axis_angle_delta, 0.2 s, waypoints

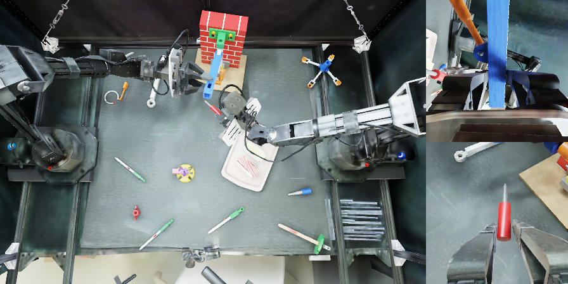R 103 -40 141, 53 62 -58, 77 -64 2, 14. L 164 -8 216, -18 -98 0, 34 -6 94, 22. Camera -165 -10 877, 23 -1 -97, -1 -100 1

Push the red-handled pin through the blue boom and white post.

right position: 2.3 -3.6 -0.5; rotation: -0.37 0.00 0.93 8.0; gripper: 0.0
left position: 0.0 0.0 0.0; gripper: 0.0
